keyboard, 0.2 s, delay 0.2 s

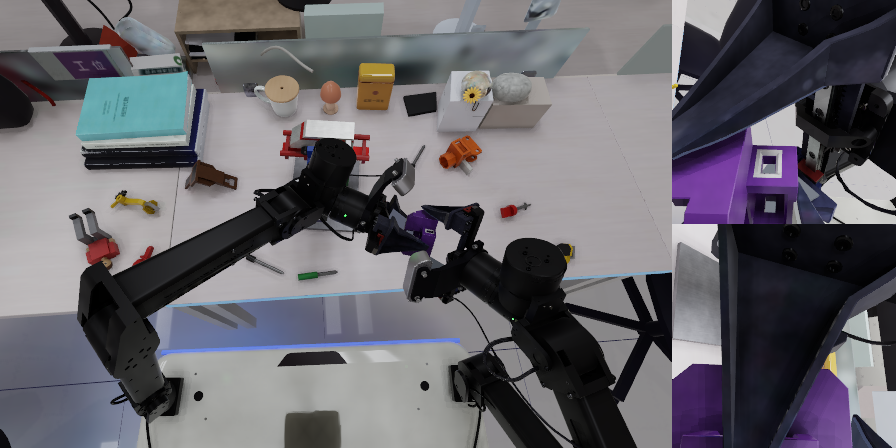R 147 523 207, -55 43 72, 8 -82 56, 86. L 140 514 192, 92 17 -36, -20 -57 -79, 31. Camera 793, 1 92 39, 100 -1 0

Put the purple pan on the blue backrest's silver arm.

L> d1 x31
